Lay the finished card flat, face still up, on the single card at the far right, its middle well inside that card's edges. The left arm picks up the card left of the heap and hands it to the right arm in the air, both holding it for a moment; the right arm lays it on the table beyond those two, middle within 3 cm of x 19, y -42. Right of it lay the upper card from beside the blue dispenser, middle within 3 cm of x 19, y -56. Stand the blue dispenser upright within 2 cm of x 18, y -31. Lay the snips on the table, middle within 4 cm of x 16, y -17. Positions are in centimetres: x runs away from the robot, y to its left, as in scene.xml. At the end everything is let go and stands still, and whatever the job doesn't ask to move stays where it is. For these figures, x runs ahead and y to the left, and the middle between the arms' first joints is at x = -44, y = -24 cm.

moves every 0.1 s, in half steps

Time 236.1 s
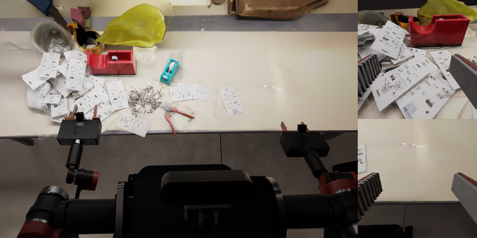C573 R611767326499562579600501500070e627748204 L408766343497535594600504501071e408755205

L505496507496508501500
R504498505 L509494512491516505500
R504498505 L522486528483532511500
R503498503 L533478541475548514500
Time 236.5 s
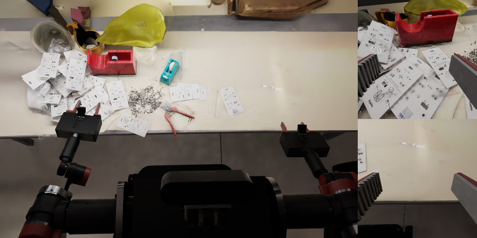C573 R611767326499562579600501500070e627748203 L412764348513544589598506483071e388752217

R503498503 L536470550472558517500
R503500503 L538470554469560520500
L542470553471556520500
R503498501 L542472553474552516500
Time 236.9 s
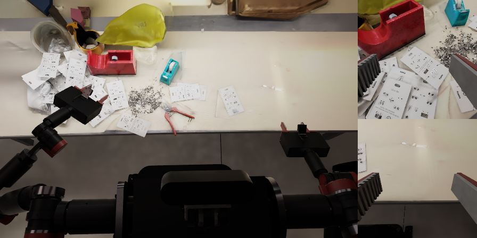C573 R611768326499562579600501500070e627748203 L422760358540564565581508442071e352728253

R503498501 L550478552479542512500e474392645
R503498503 L556480551484532508500e518448626
R503498503 L572492547489522504500
R503498503 L581498544492514501500
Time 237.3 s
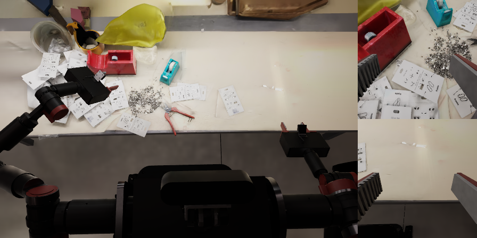C573 R611768326499562579600501500070e627748203 L434758369548573548567505426071e354718279

R503498503 L590514538496502500500
R503500503 L596520538499494496500
L605532533502484495500
L611536532506476493500
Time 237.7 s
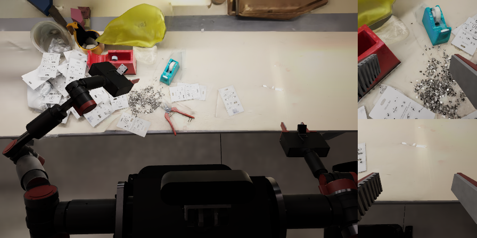C573 R611768326499562579600501500070e627748203 L455763378546572553574503433071e372729291

L613542527508474493500
L611542528509472490500e638594496
L606540526507474491500e641582487
L599538524506476493500
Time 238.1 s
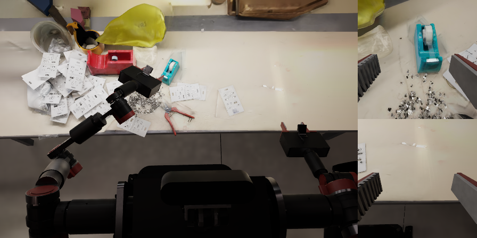C573 R611768326499562579600501500070e627748203 L477772384538566565586501449071e398745291

L570524516505484496500
L543514507503490497500
L517508504
L504504499e515508490
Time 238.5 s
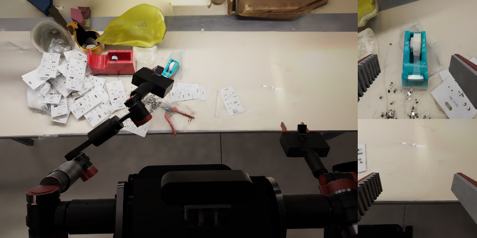C573 R611768326499562579600501500070e627748203 L485774386535564569589500455071e410749290

L497502497e508506493
L499502496
hold
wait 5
L503512507
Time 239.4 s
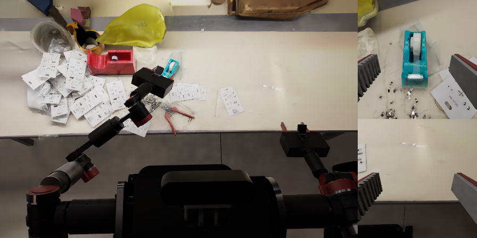C573 R611768326499562579600501500070e627748203 L485775386535564569589500455071e411750289

L505522513
L510542526
L516558537
L517556532
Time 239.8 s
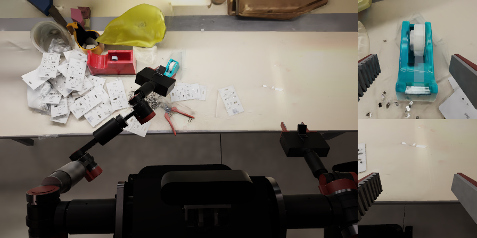C573 R611768326499562579600501500070e627748203 L487785392534564569589500455071e414750289

L515550527
L510540522
L508528516
L505512509500500500460
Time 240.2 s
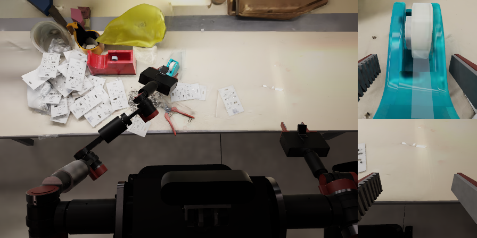C573 R611768326499562579600501500070e627748203 L489792396534564569589500455066e417749290

L503502501500500500460
L500500500500500500469
L500500500500500500481
L502500499500500500481
L500500500500500500481
L500488500
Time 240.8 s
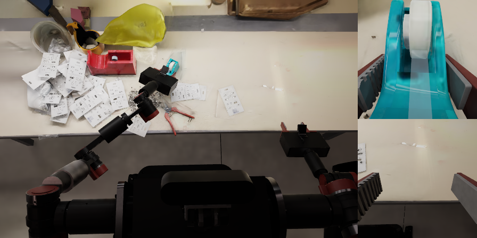C573 R611768326499562579600501500070e627748203 L489792396534564568589500455049e418749291

L500476500
L501470502
L501470502
L500482500e506502498
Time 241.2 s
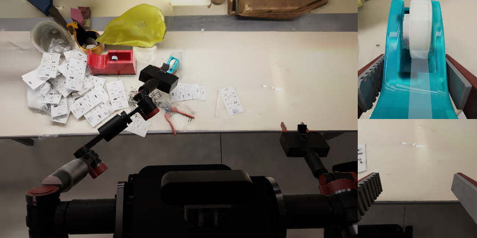C573 R611768326499562579600501500070e627748203 L490787396534564568589500455049e418748292

L500494500e507504495
hold
hold
hold
L513500501
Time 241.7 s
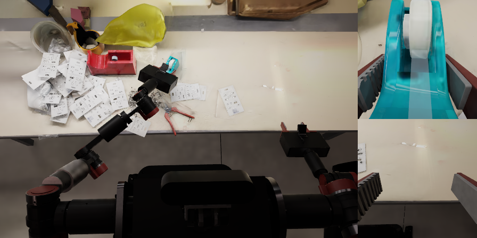C573 R611768326499562579600501500070e627748203 L490787396534565568589500455049e419748291

L525500503
L552498506499502498490
L576496509
L594494511500504500490
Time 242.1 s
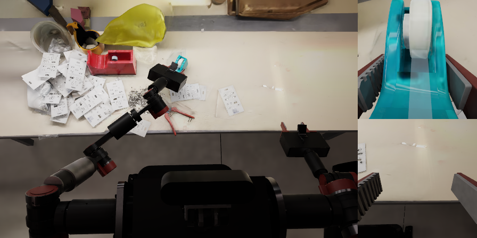C573 R611768326499562579600501500070e627748203 L502787397535565568589500454049e429745294

L601492512
L603494512
L605492511502504499490
L578506508
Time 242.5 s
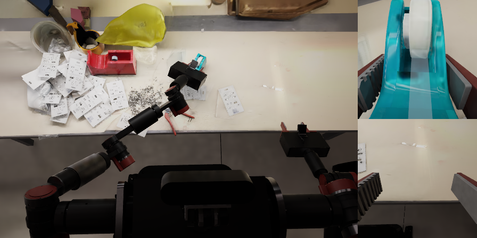C573 R611768326499562579600501500070e627748203 L522787400536564567588500452049e445737298

L550522507
L522528502
L509522501
L501512502500500500521
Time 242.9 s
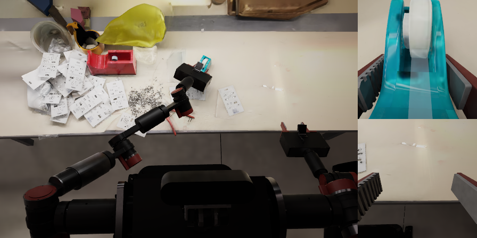C573 R611768326499562579600501500070e627748203 L526792400537564567588500452051e451732298

L500504500500500500521
L500498500500500500517
L500500500500500500505
hold
